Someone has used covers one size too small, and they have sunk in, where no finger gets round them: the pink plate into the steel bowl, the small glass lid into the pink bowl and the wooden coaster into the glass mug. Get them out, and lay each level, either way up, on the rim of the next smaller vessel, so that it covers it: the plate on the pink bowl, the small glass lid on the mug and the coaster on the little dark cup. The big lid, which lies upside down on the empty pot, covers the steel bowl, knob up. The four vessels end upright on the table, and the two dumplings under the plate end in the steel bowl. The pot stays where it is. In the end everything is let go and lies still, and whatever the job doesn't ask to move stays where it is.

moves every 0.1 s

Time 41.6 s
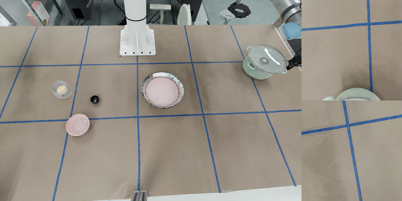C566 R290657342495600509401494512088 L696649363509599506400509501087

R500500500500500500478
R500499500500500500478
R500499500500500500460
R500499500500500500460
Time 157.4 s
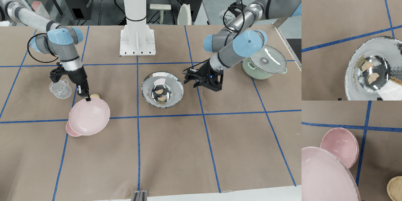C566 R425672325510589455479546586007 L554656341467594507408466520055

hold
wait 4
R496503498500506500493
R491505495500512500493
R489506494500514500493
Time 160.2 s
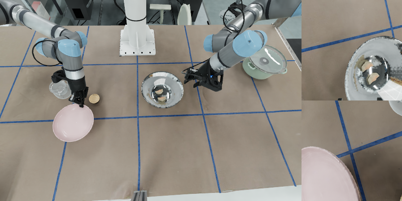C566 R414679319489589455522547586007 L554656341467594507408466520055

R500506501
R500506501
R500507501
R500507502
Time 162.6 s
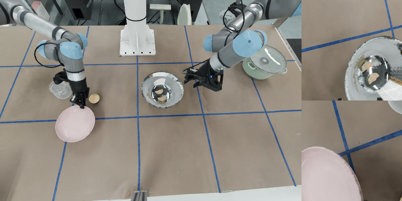C566 R414683320489589455522546586022 L554656341467594507408466520055

R500499500500500500515
hold
R502483507
R504467515
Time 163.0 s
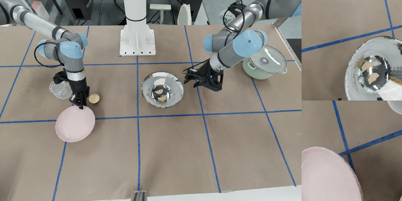C566 R414682320489589455522546586030 L554656341467594507408466520055

R504450517
R504439517
R503432513
R502428510
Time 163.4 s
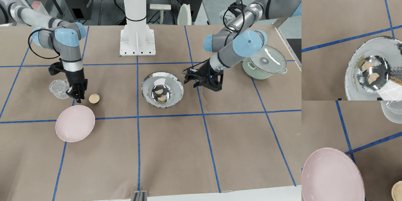C566 R415668324488589455522546586030 L554656341467594507408466520055

R501444506
R501461503
R501478502
R501489500
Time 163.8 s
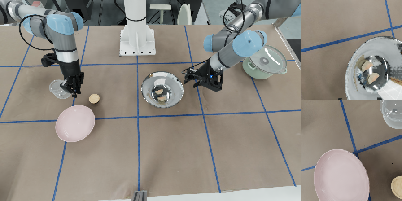C566 R415658325488589455522546586030 L554656341467594507408466520055

R501494500
R501497500
hold
hold
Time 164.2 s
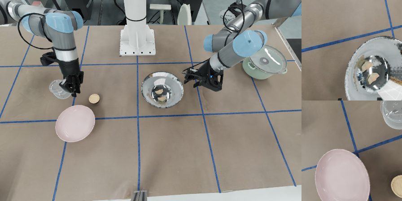C566 R415656325489589455522546586030 L554656341467594507408466520055

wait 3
L506501498501498499500
L522506494502493495500
L547512489504486490500
L579517486506477483500
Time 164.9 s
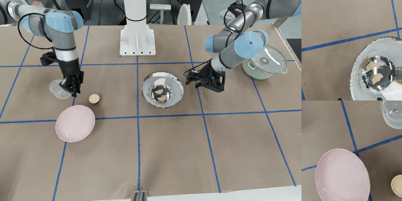C566 R416656325489589455522546586030 L559657340470595507406469515055

L611521486509469476500
L641522492511461469500
L617517496510468475500
L635514507511464471500
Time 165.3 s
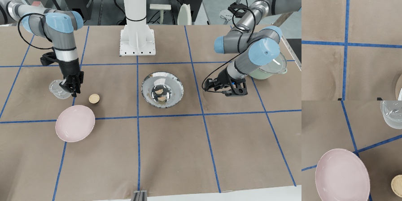C566 R415656325489589455522546586030 L587663338489599509401490487055

L649508522513460468500
L621505521511467474500
L636498536513463471500
L599496530510473479500
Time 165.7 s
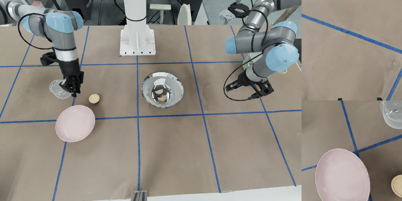C566 R415656325489589455522546586030 L618664343508598519410515459055

L614490545513468475500
L623483560515464472500
L600485552513471477500
L603478564515468475500
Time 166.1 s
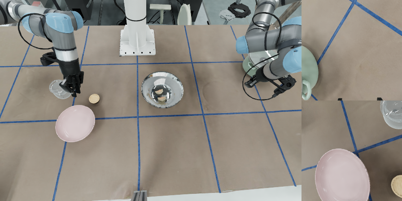C566 R415656325489589455522546586030 L645662354521592533429538440055

L596474570515469476500
L591470574516469476500
L578470571515472479500
L558475557512479483500
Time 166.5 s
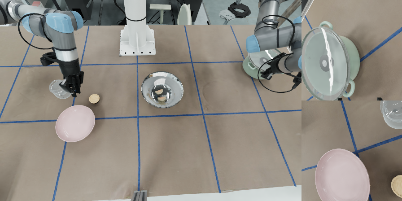C566 R415656325489589455522546586030 L667655371528582551455558432055

L537482539508486489500
L521489523505492494500
L511494512502496497500
L505497505
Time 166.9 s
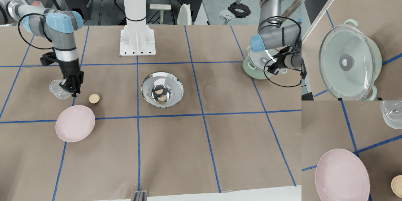C566 R415656325489589455522546586030 L674652378529577557465564432055

L503498502
hold
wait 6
L502506499503499499500
L504511498506499497500
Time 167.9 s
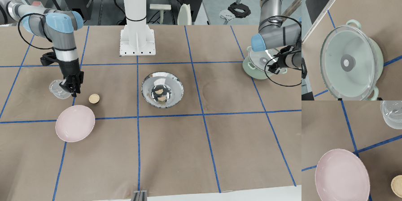C566 R415656325489589455522546586030 L674652378529576558466565431055

L506513497508499496500
L507517497510499496492
L508518496511499495492
L508518497510499496492
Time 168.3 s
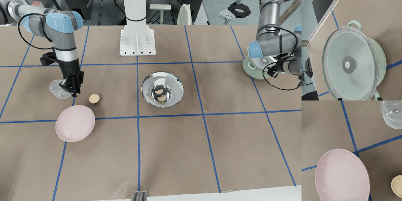C566 R415656325489589455522546586030 L676656378531571564469570436052

L508518497511499495490
L509519497511499495495
L508518497511499495500
L508519496511498495493
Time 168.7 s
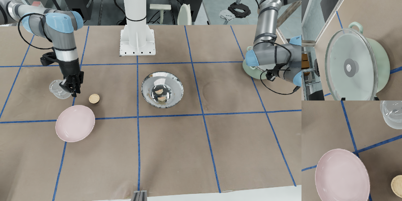C566 R415656325489589455522546586030 L678660377533564570473577442045

L509519496511498495494
L508518497510498496500
L508518497511499495493
L508519497511499495500
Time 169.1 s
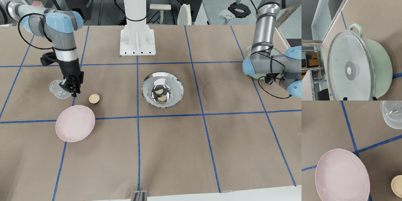C566 R415656325489589455522546586030 L680664376534556575477583449040

L508518497511499495500
L508519497511499495493
L509519496511499495495
L508517497510499496500
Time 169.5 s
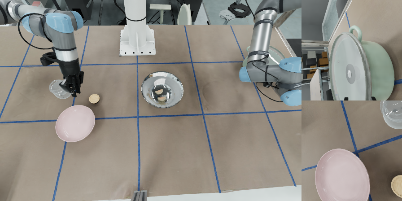C566 R415656325489589455522546586030 L683669375535548581481588456035

L508517498509499496493
L508516500509499497500
L507515503507499497500
L507514506506499498500
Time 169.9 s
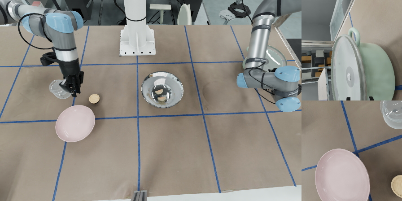C566 R415656325489589455522546586030 L685672375536541584484591462030

L507512509505499498500
L506510510503500499500
L506509512
L506508513
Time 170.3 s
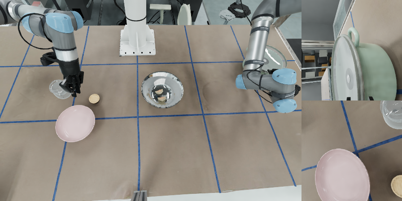C566 R415656325489589455522546586030 L686675377536538585485592465030

L506508514
L505507514
L504506512
L503505509
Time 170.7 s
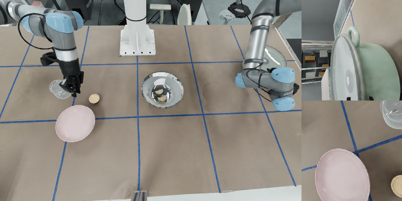C566 R415656325489589455522546586030 L688676380536538585485593465030

L502503506500500500470
L501502504500500500470
L500502502500500500470
L500501502
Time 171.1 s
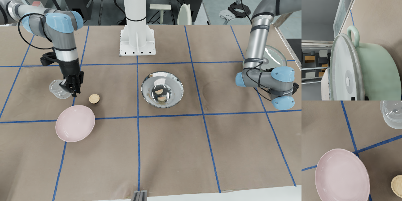C566 R415656325489589455522546586030 L688677381536538585485593465015

L499501501501500500484
L499501501501500500486
L500501501501500500486
L500500500500500500486
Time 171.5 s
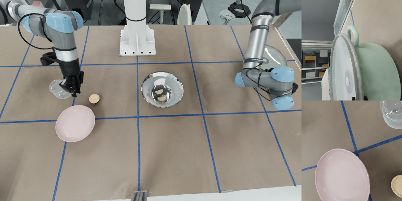C566 R415656325489589455522546586030 L688677382536537585485593466013

hold
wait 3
L500488500
L500477500
L501466500
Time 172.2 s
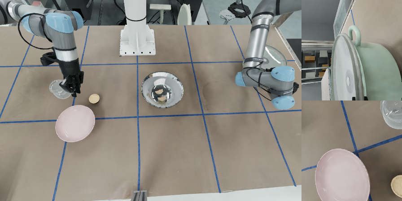C566 R415656325489589455522546586030 L688675381536538585485593465013

L501459501
L501456501
L501454501
L501453501
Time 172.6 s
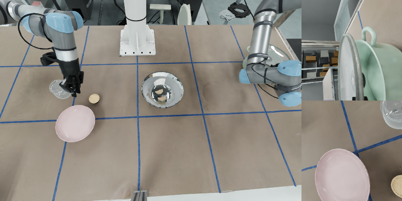C566 R415656325489589455522546586030 L688665381536538585485592465013

L501453501
L501464501
L501475501
L501485501
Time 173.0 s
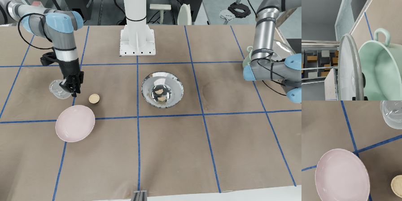C566 R415656325489589455522546586030 L688656381536538585485592465013

L501492500
L501496500
hold
hold
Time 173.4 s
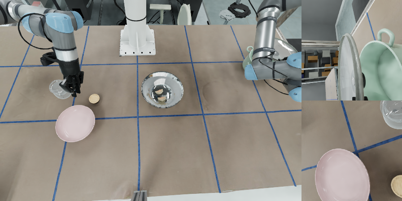C566 R415656325489589455522546586030 L688654381536538585485593465013

L500503500
L500503500
L500503500
L499503500
L499502500
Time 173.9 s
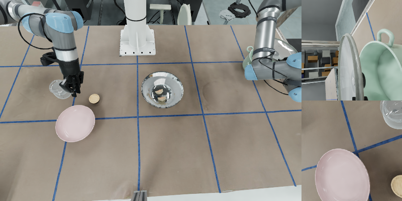C566 R415656325489589455522546586030 L688654382536538585485593465013

L484492492496505502490
L470481485492511505490
L456471478488516507490
L448465475486519509490
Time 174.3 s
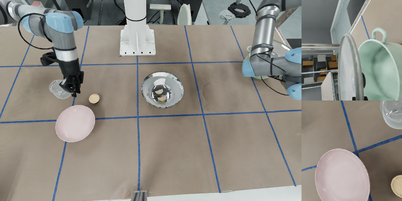C566 R415656325489589455522546586030 L682651378541544580480590461013

L443461473485521510490
L441460472484522511490
L440459472484523512490
L440458471485523512490
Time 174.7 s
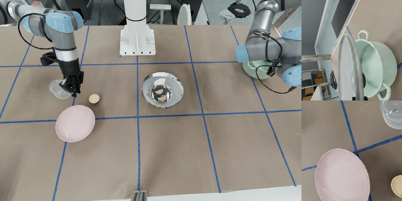C566 R415656325489589455522546586030 L668642371549557566464582455013

L440458471486523513490
L439457470486523514490
L439457470487523515490
L438456470487523515490
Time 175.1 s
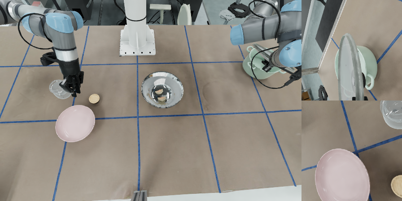C566 R415656325489589455522546586030 L654633364553570548447572455013

L438457470487523516490
L438456470488523516490
L438456470489523517490
L439456470490523518490
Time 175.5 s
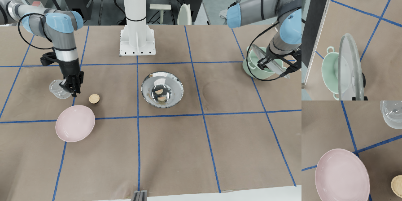C566 R415656325489589455522546586030 L639623357550581531430559460013

L439456470491523518490
L439455470491523518490
L438455470492523519490
L438455470493523519490
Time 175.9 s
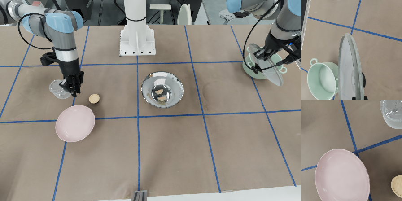C566 R415656325489589455522546586030 L624613349541589517415545471013

L438455471494523519490
L438455471495523520490
L438455471496523520490
L437455471497523520490
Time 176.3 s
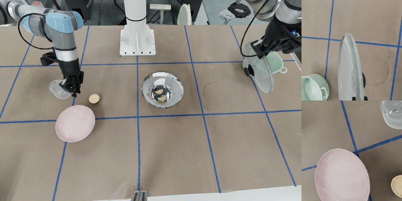C566 R415656325489589455522546586030 L609603343528596506405529487013

L437455471498523520490
L438455470499523520490
L438455471500523520490
L438454471500523520490
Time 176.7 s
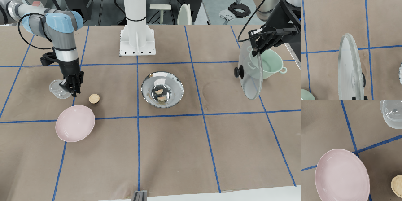C566 R415656325489589455522546586030 L593593335512599502401512505013

L438454471501523520490
L438454471502523520490
L438454471504523520490
L438454472504523519490
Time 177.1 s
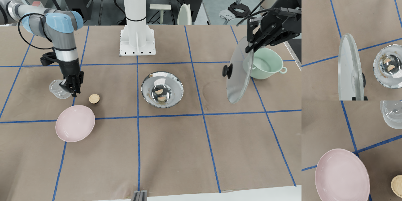C566 R415656325489589455522546586030 L578583329496600504403495524013

L438454472505523519490
L438454472505523519490
L453464479504517515490
L468474485502512510490
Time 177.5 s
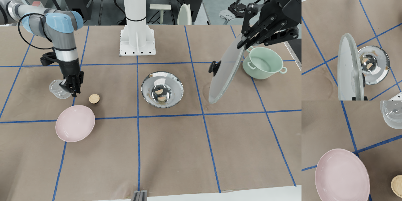C566 R415656325489589455522546586030 L564573322482598510411480540013

L482484491501506506490
L492491496500503503490
L497494498
L499496499
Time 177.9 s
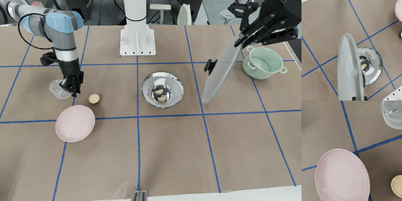C566 R415656325489589455522546586030 L561571321479597512413476544013

L500497499
hold
hold
hold
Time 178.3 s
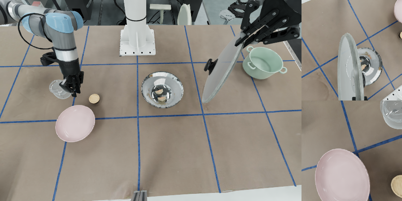C566 R415656325489589455522546586030 L561570320479597511413476544013

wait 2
R503500499
R513500496499497499500
R528499492498493497500
R547498488496488494500
R568495485494482491500
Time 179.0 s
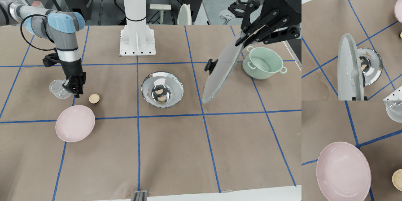C566 R421656324493588453519547586030 L561570320479597511413476544013

R587491483491477488500
R604486483489473486500
R618480484486470484500
R629472488483467483500
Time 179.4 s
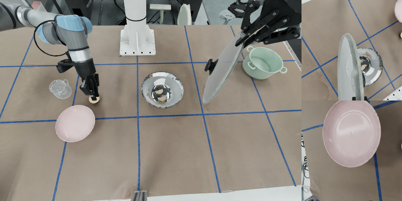C566 R444653319513583446507553584030 L561570321479597511413476544013

R602476492486474486500
R607470497484473485500
R611462502482472484500
R621453507479470481500
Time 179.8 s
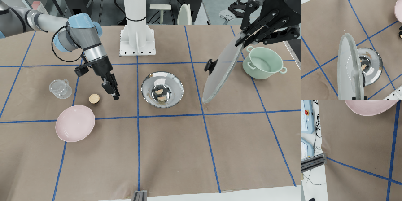C566 R471646317536573442495564577030 L561570321479597511413476544013

R597460508483476485500
R599453513481476483500
R599446518479476482500
R603437524476475479500
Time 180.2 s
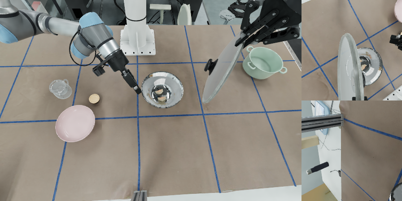C566 R496634320558556441490577563030 L561570321479597511413476544013

R603429529474475478500
R596425534473477477500
R586424536474479477500
R574426537475482477500
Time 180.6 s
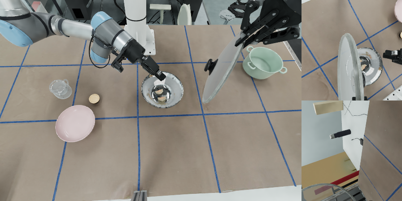C566 R519617327578531445495590543030 L561570321479597511413476544013

R562431536477485478500
R550438534480488480500
R539447530483490483500
R529458525486493486500
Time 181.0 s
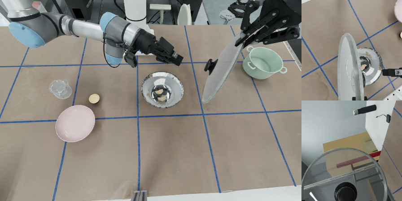C566 R532602335587508451507596527030 L561570321479597511413476544013

R520470518490495490500
R512481512494497494500
R507489507496498496500
R504494505
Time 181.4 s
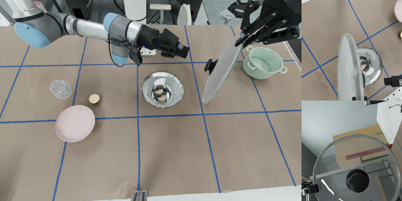C566 R536596338589499454512597521030 L561570321479597511413476544013

R502497503
R502499502
R501500502
hold
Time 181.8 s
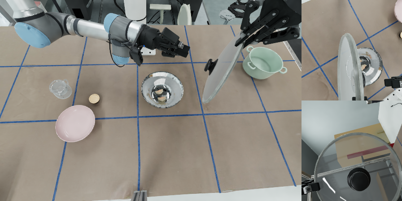C566 R536596338589498454513597520030 L561570321479597511413476544013

hold
hold
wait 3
R504500495500500500510
R509501491500500500510
